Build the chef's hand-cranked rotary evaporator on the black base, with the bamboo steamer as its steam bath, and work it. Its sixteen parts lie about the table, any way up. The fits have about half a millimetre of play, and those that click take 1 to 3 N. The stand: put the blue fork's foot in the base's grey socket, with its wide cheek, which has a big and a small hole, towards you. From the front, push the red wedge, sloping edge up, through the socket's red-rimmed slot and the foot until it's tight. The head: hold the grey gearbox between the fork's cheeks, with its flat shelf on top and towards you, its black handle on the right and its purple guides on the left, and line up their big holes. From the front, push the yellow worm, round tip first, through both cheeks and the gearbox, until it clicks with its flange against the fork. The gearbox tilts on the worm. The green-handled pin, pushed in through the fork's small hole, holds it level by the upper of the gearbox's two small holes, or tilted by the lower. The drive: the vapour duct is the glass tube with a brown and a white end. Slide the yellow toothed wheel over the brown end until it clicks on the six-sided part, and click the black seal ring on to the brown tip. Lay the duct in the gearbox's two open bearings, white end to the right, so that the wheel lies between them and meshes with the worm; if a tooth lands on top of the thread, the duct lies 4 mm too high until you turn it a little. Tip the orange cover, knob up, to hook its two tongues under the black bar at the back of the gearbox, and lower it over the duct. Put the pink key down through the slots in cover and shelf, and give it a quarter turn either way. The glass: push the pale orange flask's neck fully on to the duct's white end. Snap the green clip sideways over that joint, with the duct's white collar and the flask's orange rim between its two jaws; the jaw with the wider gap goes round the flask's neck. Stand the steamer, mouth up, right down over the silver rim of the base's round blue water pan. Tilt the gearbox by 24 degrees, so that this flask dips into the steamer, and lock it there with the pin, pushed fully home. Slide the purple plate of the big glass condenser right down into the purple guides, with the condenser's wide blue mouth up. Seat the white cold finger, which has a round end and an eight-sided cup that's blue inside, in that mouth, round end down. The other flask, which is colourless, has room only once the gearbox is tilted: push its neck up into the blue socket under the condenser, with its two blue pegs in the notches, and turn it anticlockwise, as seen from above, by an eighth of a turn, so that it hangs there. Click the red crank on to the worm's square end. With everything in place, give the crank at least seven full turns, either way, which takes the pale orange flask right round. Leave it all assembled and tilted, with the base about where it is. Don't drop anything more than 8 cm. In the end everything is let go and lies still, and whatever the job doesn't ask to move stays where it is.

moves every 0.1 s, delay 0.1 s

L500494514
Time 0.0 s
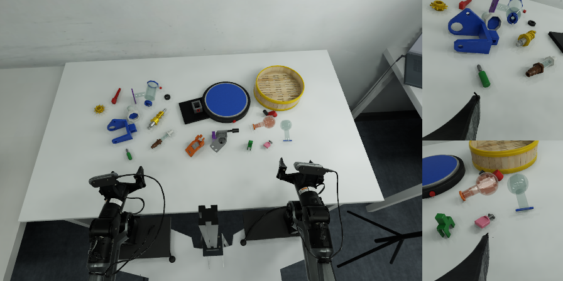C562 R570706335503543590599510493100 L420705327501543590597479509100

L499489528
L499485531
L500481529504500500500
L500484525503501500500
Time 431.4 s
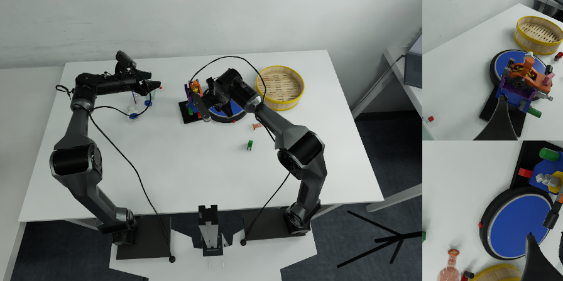C562 R500681381484592535456461581024 L445667398572547551563487423054

R495490504491514521500
R495489505491513521500
R495486506491513522500
R495483506492513522500
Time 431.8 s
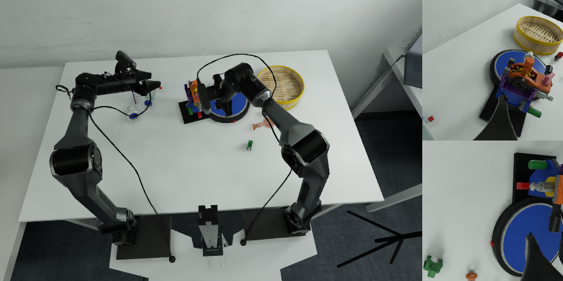C562 R499680380470592527476466591024 L445667398572547551563487423054

R493483509492513522500
R492483511492513522500
R487493517491512522500
R483503521490511521500
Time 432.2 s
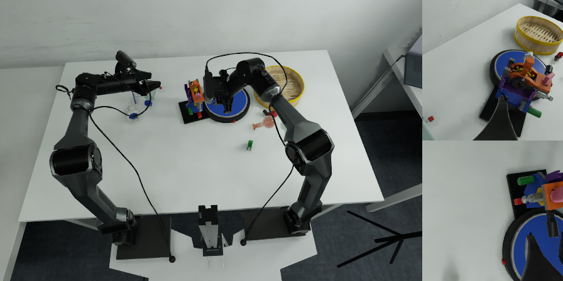C562 R497675382454586521495474596024 L445667398572547551563487423054

R481512526490510519500
R481517527490510518500
R487512522493508513500
R490510521494507511500
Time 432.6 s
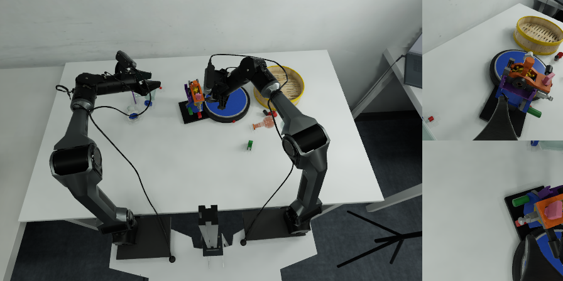C562 R492679386442580516507485599023 L445667398572547551563487423054

R492510521495507510500
R493509520496507509500
R494508519496507509500
R496507517497506508500
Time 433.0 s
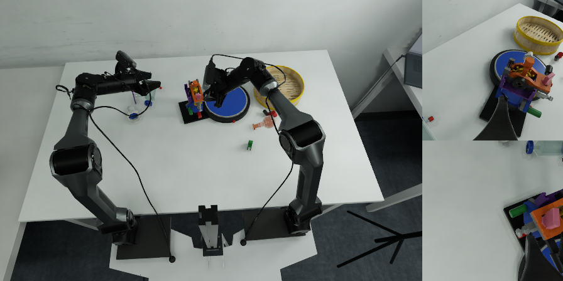C562 R490682390436576514513493599023 L445667398572547551563487423054

R497507517497506507500
R498506515498505506500
R498507515498505505500
R498506515498505505500
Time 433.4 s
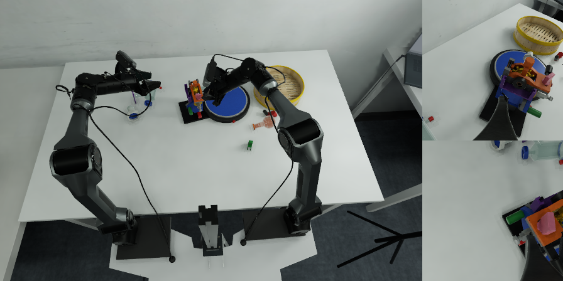C562 R489684393432572514517498598023 L445667398572546551563487423054

R498507515497505505500
R499505514498504505500
R500503512499504504500
R500502510500503502500
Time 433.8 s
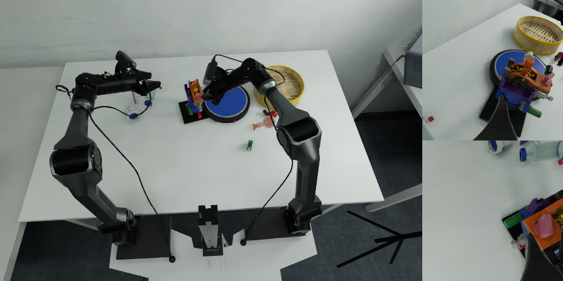C562 R488685394430570513520502598023 L445667398572546551563487423054

R500501509501503501500
R500501509
R500502508
R500502507
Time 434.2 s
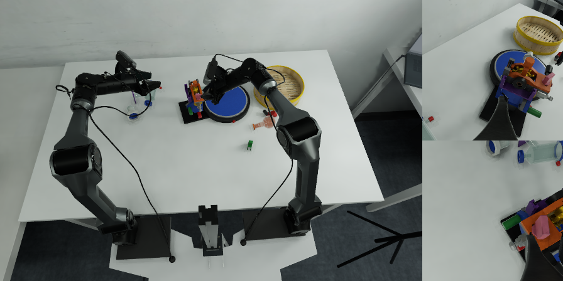C562 R488685396430570514521501598023 L445667398572546551563487423054

R501501504
R501500502
hold
hold
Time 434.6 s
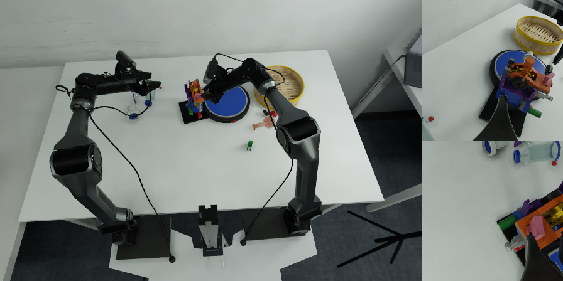C562 R488686397430570515522501597023 L445667398572546551563487423054

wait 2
R496502500
R493504501499500500500
R490507502
R489509501
R489509500
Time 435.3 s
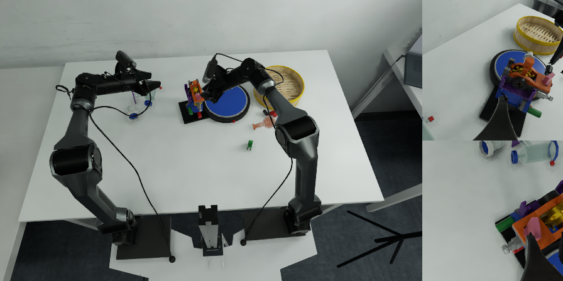C562 R487687398430570516524502597023 L445667398572546551563487423054

R489508500
R490507500
R493504500
R493505500
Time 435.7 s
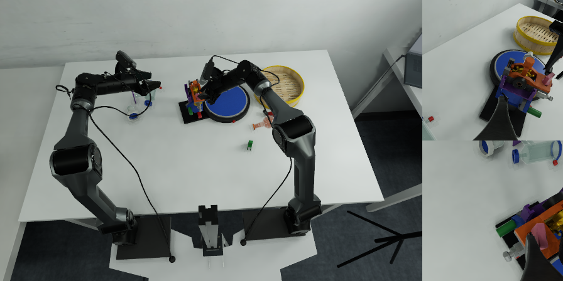C562 R484690398430570515524502597023 L445667398572547551563487423054

R492505500
R492504499
R494503499
R496501498
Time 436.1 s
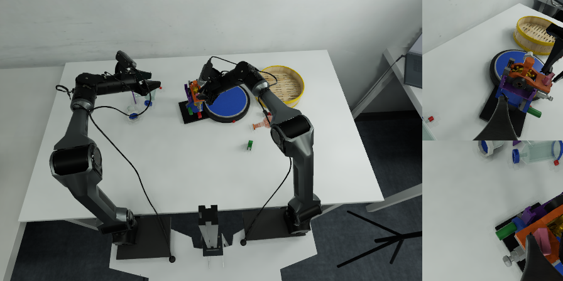C562 R483691399430570515524502597023 L445667398572546551563487423054

R497500498
R497500498
R497500498
R498501498
hold
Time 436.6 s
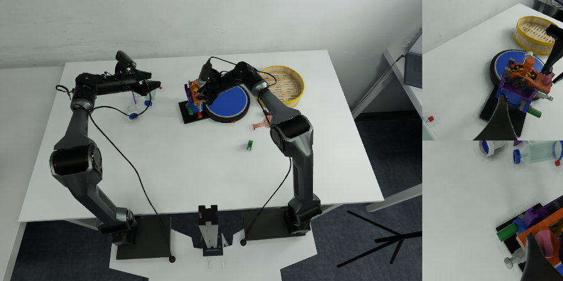C562 R482691398430570515523502597023 L445667398572546551563487423054

hold
hold
R500501500500500500477
R500501500500500500477
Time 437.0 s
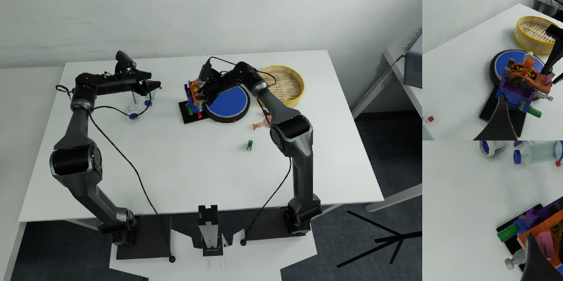C562 R482691398430570515523502597010 L445667398572546551563487423054

R500500500500500500491
R500501500500500500493
R500500500500500500493
R500500500500500500493
hold
R501500500
R501500500499508500494
R501500501499516500493
